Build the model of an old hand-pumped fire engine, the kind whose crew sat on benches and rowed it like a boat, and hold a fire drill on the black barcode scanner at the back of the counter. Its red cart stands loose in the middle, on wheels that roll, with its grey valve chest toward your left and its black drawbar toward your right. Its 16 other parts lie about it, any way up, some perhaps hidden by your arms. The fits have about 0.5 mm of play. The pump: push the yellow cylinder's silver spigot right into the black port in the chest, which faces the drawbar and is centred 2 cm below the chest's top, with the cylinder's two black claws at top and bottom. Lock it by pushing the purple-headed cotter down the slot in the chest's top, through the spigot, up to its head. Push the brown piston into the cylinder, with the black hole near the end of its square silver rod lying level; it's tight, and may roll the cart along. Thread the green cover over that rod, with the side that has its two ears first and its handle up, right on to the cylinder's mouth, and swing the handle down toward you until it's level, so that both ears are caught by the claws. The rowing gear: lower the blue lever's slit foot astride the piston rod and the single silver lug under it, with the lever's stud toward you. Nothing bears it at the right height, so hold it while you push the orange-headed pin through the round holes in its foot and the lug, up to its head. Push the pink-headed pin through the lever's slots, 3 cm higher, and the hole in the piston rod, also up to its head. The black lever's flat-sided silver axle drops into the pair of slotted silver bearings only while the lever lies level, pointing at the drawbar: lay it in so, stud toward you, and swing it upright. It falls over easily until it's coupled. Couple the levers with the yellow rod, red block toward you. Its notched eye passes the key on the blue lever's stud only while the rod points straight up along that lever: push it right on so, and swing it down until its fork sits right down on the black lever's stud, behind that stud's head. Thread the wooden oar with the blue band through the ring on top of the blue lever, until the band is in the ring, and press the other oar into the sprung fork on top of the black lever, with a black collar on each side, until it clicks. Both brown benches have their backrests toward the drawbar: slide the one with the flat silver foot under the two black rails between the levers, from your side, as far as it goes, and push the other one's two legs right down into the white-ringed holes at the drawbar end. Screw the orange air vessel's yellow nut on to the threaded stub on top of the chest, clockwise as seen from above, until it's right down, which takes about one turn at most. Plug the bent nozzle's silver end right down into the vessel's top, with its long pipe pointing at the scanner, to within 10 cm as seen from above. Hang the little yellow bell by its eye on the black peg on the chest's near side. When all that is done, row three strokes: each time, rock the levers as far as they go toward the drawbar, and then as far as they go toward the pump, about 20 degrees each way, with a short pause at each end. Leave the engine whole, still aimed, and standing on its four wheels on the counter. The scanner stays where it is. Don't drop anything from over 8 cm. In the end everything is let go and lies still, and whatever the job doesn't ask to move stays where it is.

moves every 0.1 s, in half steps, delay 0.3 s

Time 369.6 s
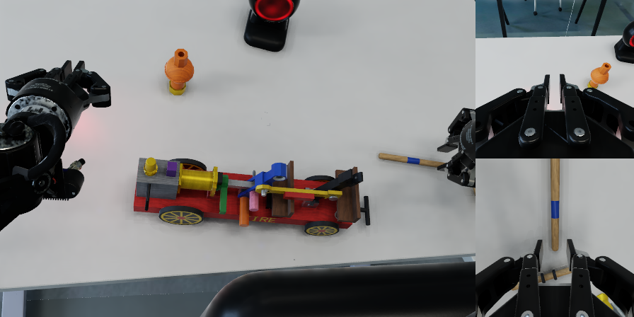C563 R629713356502598519508480598032e645600309 L469670362507554584400508503015e429609264

L490478521508498505500
L497488510
L500494504
L500494504
